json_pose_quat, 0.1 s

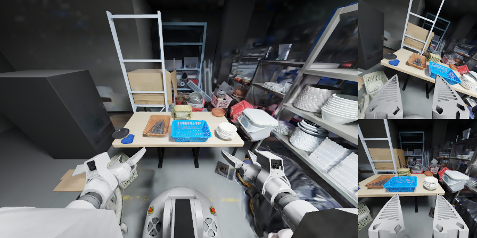R 214 -260 267, 93 -1 -37, -1 -100 -1, 119. L 212 258 259, 92 1 -39, 14 -94 32, 119. Base. Camera -114 24 683, 84 0 -55, 0 -100 0
{"right": {"position": [0.214, -0.260, 0.267], "rotation": [0.001, -0.827, 0.005, -0.562], "gripper": 0.119}, "left": {"position": [0.212, 0.258, 0.259], "rotation": [0.096, 0.819, 0.150, 0.545], "gripper": 0.119}, "base": [0.000, 0.000, 0.000]}

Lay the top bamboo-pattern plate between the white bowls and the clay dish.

{"base": [0.010, -0.004, 0.000]}
